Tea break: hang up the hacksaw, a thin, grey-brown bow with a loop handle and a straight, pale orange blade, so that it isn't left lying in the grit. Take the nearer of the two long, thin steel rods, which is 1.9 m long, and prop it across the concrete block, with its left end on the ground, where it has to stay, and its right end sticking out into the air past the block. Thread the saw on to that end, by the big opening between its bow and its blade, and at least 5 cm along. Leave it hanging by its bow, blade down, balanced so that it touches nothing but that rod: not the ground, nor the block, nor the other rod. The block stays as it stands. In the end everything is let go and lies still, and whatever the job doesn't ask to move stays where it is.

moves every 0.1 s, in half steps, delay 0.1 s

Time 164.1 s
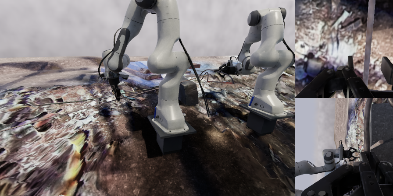C520 R654567607400503499503600506010e704462549 L445604517513599505542499409044e505453477

hold
hold
R487500493 L497492501
R476502489 L496484501
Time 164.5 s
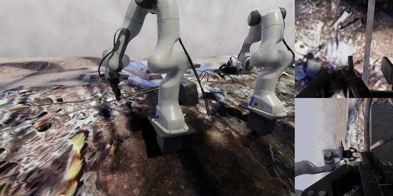C520 R654567606400503499503600506010e704462549 L446604517513599505542499409044e505453476

R454504480501500503491 L492458499
R436508471 L490434499
R427512466 L493410495
R426518463503506499491 L498394493
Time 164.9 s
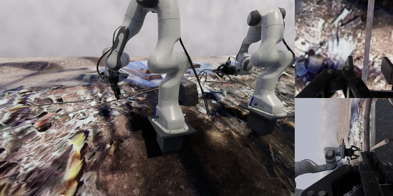C520 R649566604400500497500600505010e703462549 L444600516512599504542498409044e507451473

R439518470504506495491 L503402492
R445518470504506495491 L510402491
R447516471506506494491 L517402489
R452514473506504494491 L519414488
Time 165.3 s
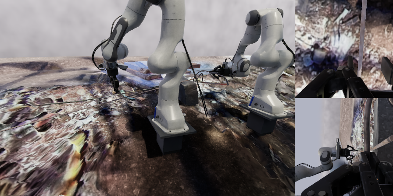C520 R639568600400498497498600504010e700462549 L444587515511599504542499409044e513448462

R447516469505504493491 L521410488
R444518467505504493491 L524406487
R449516469505504491491 L523420489
R452516468505504491491 L522422491
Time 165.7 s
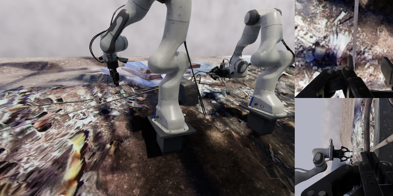C520 R632570597400498498498600504010e698463549 L445574514512599504542499409044e520447452

R457516472505504491491 L520430492
R464514475505504491491 L519438494
R474514478505504491491 L514446496
R483514483505504493491 L511452498
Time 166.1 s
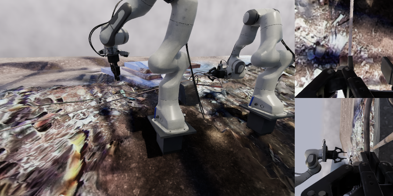C520 R626572595400498497498600504010e695463549 L448565512512599505543500410044e526447444

R488512485506504494491 L509460499
R491512488506504494491 L508468501
R491516488505504493491 L506474500
R489520488505504493491 L506476500
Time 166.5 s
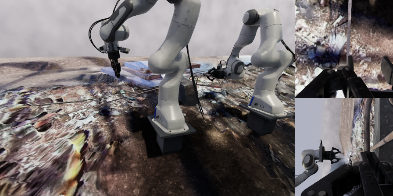C520 R625572594400498498498600505010e695463549 L449560511511599506543500410044e529447441

R489524488505504493491 L504480501
R489528488505504493491 L503484503
R489530488505502493491 L503488503
R491532488505502493491 L503490503
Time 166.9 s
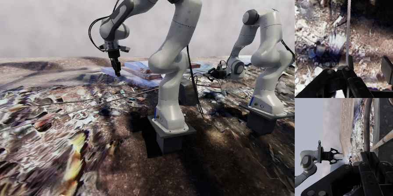C520 R625573594400498498498600505010e695463550 L449558511511599506543500410044e530447440

R491528488505502493491 L502492505
R493524491505502493491 L501492504
R492520493505502493491 L501494504
R491518495505502493491 L501498504
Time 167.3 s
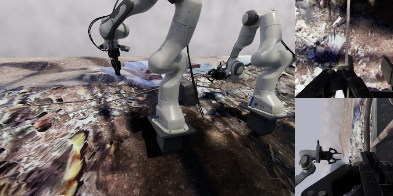C520 R624574593400498498498600505010e695464551 L449557511512599505543499410044e530447440

R491518495505502493491 L501500504
R491518495505502493491 L502502505
R494514494503502492491 L502502505
R496510492 L502502505
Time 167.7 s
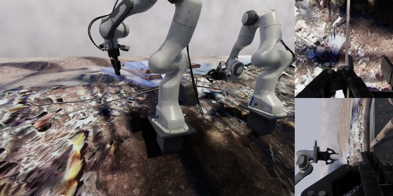C520 R624576593400500499500600506010e694464551 L449557511512599505543499409044e530447440

R502504494 L501502504
R505498498 L501502503
R506496500 L501502503
R506494502
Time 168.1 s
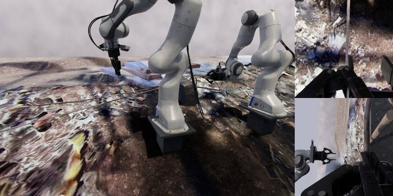C520 R623577592400501499501600506010e693464551 L449557511512599505542499409044e530447440

R504494501
R503494499
R501494498
R499494497
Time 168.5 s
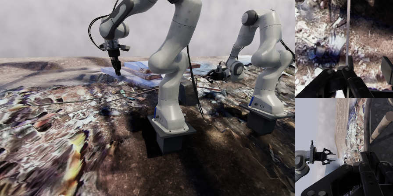C520 R624577592400502500502600507010e693463550 L449557511512599505542499409044e530447440

hold
hold
hold
hold
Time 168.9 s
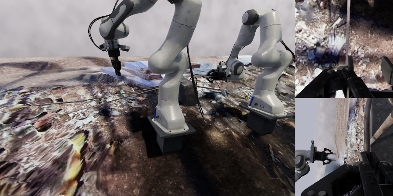C520 R623576592400502500502600507010e693463550 L449557511513599505542499409044e530447440

hold
R501504503
R501506503
R501508504
R499508504
R499508504
R499508504
R499508504
R499506504
R499506504
R499506504
R499506504
R499504504
R499502504
hold
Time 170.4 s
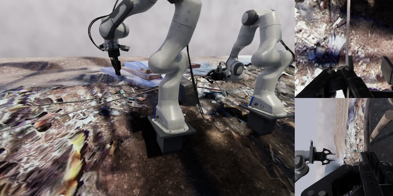C520 R624577592400502500502600507010e693463550 L449557511513599505542499409044e529447440

hold
hold
hold
hold
R498500499499500502536
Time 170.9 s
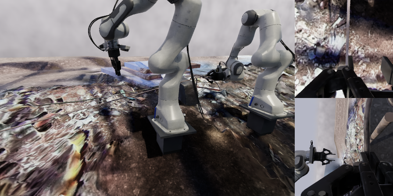C520 R623577593400502500502600507010e693464551 L449557511513599505542499409044e529447440

R498500499499500502536
R501500498499500502534
R501506498500500500525
R501508496501500498516
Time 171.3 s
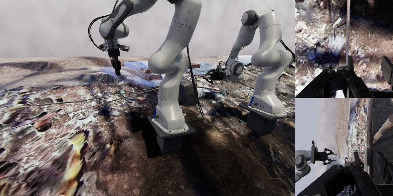C520 R623576593400501499501600507034e693464551 L449557511513599505542499409044e529447440

R501508496501500498508
R501506498
R503504499
hold
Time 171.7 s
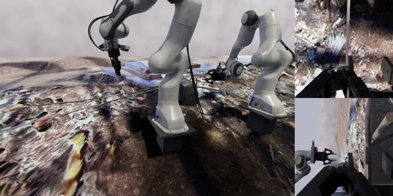C520 R623577592400501499501600506046e693464551 L449557511513599505542499409044e529447440

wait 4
R513502498
R525500500
R547498499
R566496498
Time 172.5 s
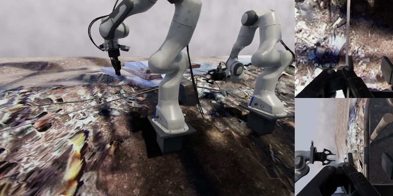C520 R624578593400502500502600507046e694464551 L449557511513599505542499409044e529447440

R584488502
R595476506
R576472506
R572468506499496504500
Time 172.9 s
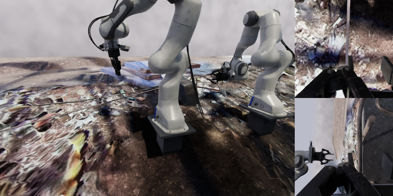C520 R635578595400503501503600508046e698464551 L449557511513599505542499409044e529447440

R564466504497494503500
R561464502497494503500
R550466503496494505500
R544466501494496504500
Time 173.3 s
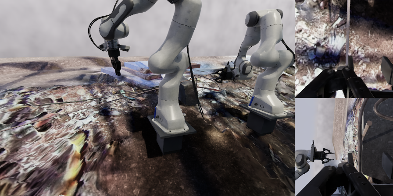C520 R645576597400503502503600509046e701464551 L449557511513599505542499409044e529447440

R537470498495494502500
R534472495495494502500
R530472494495494502500
R527472495495496502500
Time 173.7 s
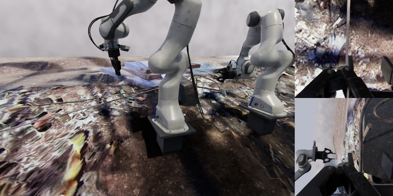C520 R650575598400503501503600509046e703464551 L449557511513599505542499409044e529447440

R524474493495496502500
R524472493495496502500
R524472492495494502500
R524472492495494502500
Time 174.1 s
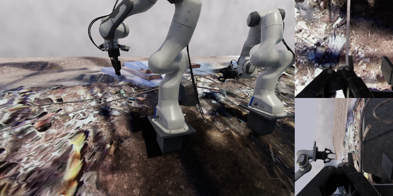C520 R652574599400503502503600509046e704464550 L449557511513599505542499409044e529447440

R518474491497494503500
R513476492496496505500
R510476491494496504500
R508478488495496502500
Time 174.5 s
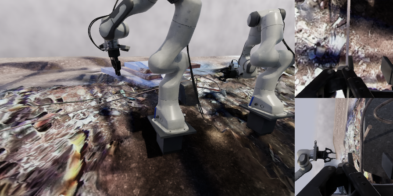C520 R654574599400503501503600509046e705464550 L449557511513599505542499409044e529447440

R508480488495496502500
R508480488495496502500
R507480492
R506486494
